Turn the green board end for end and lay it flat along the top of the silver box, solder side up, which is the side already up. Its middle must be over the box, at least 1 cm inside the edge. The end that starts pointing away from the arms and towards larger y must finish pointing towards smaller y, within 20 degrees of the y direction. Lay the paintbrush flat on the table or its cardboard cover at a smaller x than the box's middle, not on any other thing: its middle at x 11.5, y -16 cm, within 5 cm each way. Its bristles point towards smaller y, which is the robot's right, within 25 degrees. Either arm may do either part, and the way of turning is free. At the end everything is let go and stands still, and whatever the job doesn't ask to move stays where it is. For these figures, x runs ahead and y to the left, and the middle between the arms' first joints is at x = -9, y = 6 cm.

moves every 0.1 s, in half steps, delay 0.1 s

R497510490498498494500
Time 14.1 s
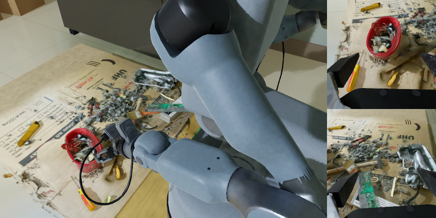C543 R516666506420556521526502596102e647578458 L450673388438560550563500577102e558593292

R494520479497496487500
R486544457494488474500
R483568441491482461500
R485584437493476457492
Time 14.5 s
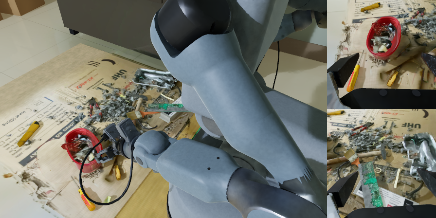C543 R516677498432572513520502598102e643581465 L450673388438560550563500577102e558593292

R488594440494472458492
R493588454497474468490
R493574467499478477494e445528563
R499554477499486486500e459510551
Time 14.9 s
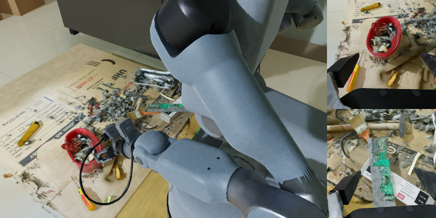C543 R514692489449586501504501600093e635588476 L450673388438560550563500577102e558593292

R501532489499490493500
R501516494
R500506500
hold
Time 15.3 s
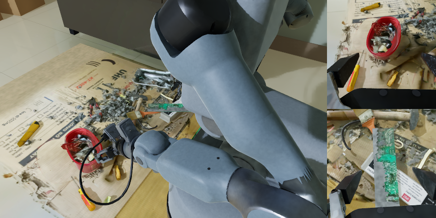C543 R514698486453588498499502600091e629590482 L450673388438560550563500577102e558593292

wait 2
R497530497502500499495
R492560496502500499495
R492558494
R490552498
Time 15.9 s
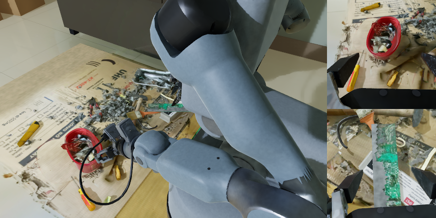C543 R513705486454589499498501600087e627593481 L450673388438560550563500577102e558593292

R487548500e474522509
R490544498e475518510
R496526501
R496518501
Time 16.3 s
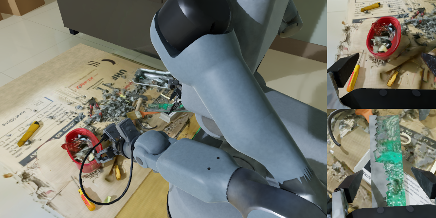C543 R512714486454589498499501600087e623598482 L450673388438560550563500577102e558593292

R493520498
R496514498
R499506498500500500460e493498511
R497500500501500502460e496496511
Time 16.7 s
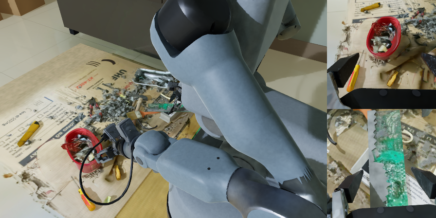C543 R511717486454589499499501600081e621600481 L450673388438560550563500577102e558593292

R498500501500500500460
R500500500500500500460
R500500500500500500460
R500500500500500500460
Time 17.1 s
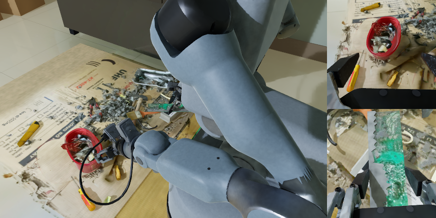C543 R511717486454589499499501600062e621599482 L450673388438560550563500577102e558593292

R500492500
R500484500
R500474500
R498470501
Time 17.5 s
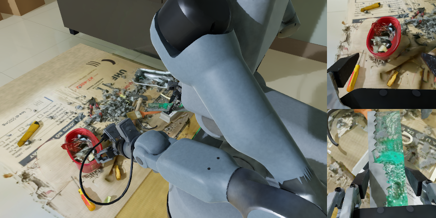C543 R511714486454589499499501600062e621598483 L450673388438560550563500577102e558593292

R498480501
R497492500e499490514
Re497494513
hold
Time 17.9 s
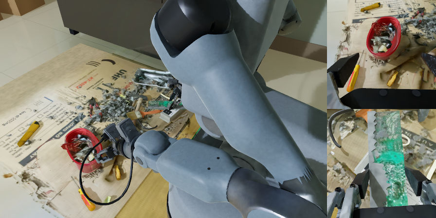C543 R511712486454589499499501600062e622596484 L450673388438560550563500577102e558593292

R497498500
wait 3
R501498502500508500490
R503498503500516500490
R508502501500534500490
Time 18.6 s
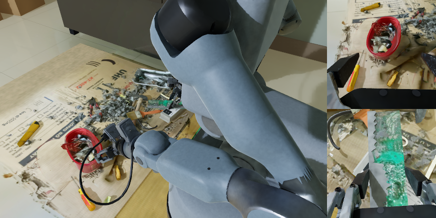C543 R511712487453589502504500600062e623598481 L450673388438560550563500577102e558593292

R510502502499550498490
R516502500497562500490e514536419
R514498507498568501490e506538412
R517500505498566501490
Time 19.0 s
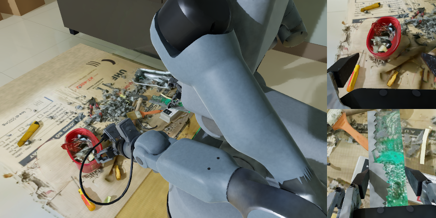C543 R514712489459589522546500589062e624605465 L450673388438560550563500577102e558593292

R514500504498568501490
R518502509498570501490
R515500509498570501490e459542409
R519502510498568501490e452538428
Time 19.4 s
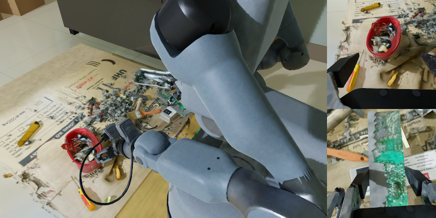C543 R518712491475589539584500554062e618614443 L450673388438560550563500577102e558593292

R512500511500566500490
R514502507498568501490
R510502510498570501490e430534462
R514504511500570500490e429530486
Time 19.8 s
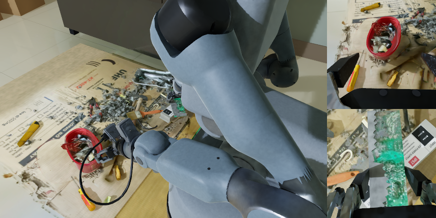C543 R521712492493589546599501513062e607621430 L450673388438560550563500577102e558593292

R507500512501566502490
R509504505498566501490
R514506511498568501490e423522506
R512516511500562500490e434520530
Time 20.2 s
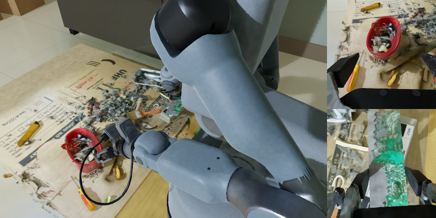C543 R524712494519589542590501457062e590627427 L450673388438560550563500577102e558593292

R510522515502554499490
R505522506499530498490
R502516499497508500490e501504536
R503508497e515500534
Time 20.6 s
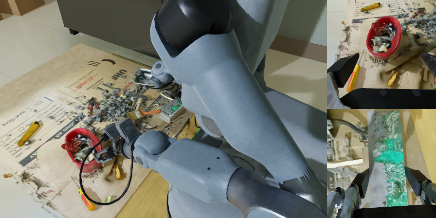C543 R525716495528589536577501436062e582629431 L450673388438560550563500577102e558593292

R504500505
hold
hold
hold
R499500498500500500521
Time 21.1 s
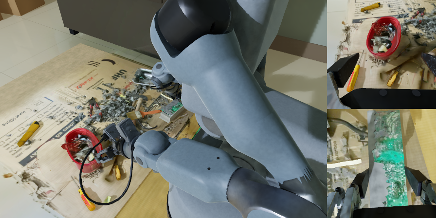C543 R526716496529589536577501437062e583629434 L450673388438560550563500577102e558593292

R499500498500500500521
R499500498500500500518
R499502498500500500506
hold
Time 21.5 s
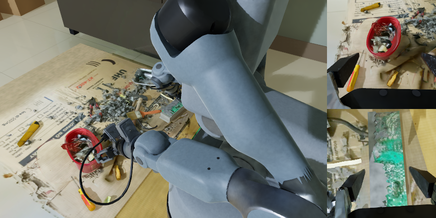C543 R526716496528589537578501437081e583629434 L450673388438560550563500577102e558593292

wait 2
R500484500
R500470500
R490442498497484500500e498496450
R482422491494470499500
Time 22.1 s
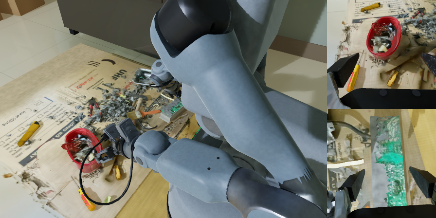C543 R525710496527588538581500442081e585629432 L450673388438560550563500577102e558593292

R469434484491454502500
R463452486492438499500
R455470483493432498494
R458480483495432497494e562490579
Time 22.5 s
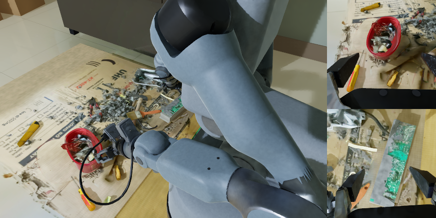C543 R518700493513591540596498473081e589627430 L450673388438560550563500577102e558593292

R457486479495430497490e558488590
R457486486496428495493
R457492479495430497490
R460496483496432495493
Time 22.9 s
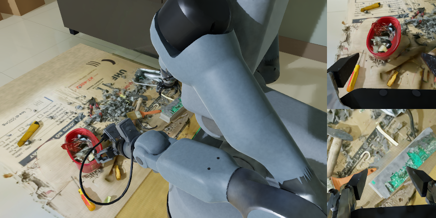C543 R508697489495593538597495524070e599625445 L450673388438560550563500577102e558593292

R460498483498432494490e520472613
R458498483499432496493e510464629
R460500489502430493490
R462504482501430494493
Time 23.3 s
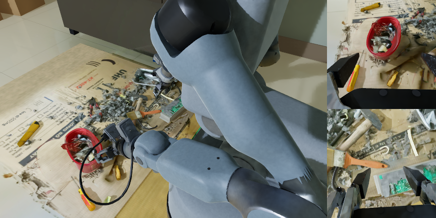C543 R498697485480594528568493573058e602616471 L450673388438560550563500577102e558593292

R463508484501430494491e464426661
R468512490505430493494e438406674
R467512494506430495493
R471514490506428495500
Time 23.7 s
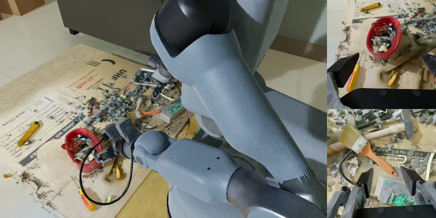C543 R490699480471594515524492597049e592602498 L450673388438560550563500577102e558593292

R477516493506430495495e414410596
R480516498506434495500e417420573
R483514504507444496500
R487514506506454498500
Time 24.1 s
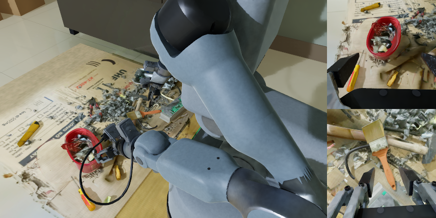C543 R484702477467594503476488596045e578588514 L450673388438560550563500577102e558593292

R494512502503470497500
R494506502502484499500e463470518
R497502500500492500500e472476513
R501500504
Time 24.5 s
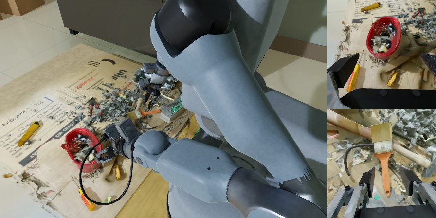C543 R483703477468595499462488592045e573583517 L450673388438560550563500577102e558593292

R503502503
hold
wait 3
R500530503503502497495
R501560504506504495495
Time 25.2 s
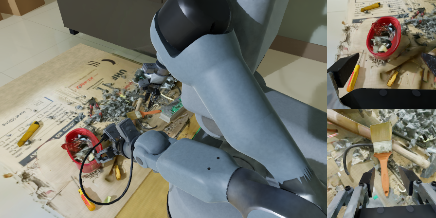C543 R482705478468595501461486591044e570583517 L450673388438560550563500577102e558593292

R503552497505502496500
R503550497503502497500e460512492
R494558502503502497500e450512489
R497540503
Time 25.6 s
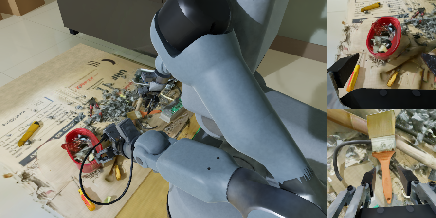C543 R482715478470595503463485592041e565587515 L450673388438560550563500577102e558593292

R499524506
R498520501
R500514497500500500460e479496499
R503508497499500498460e481492502
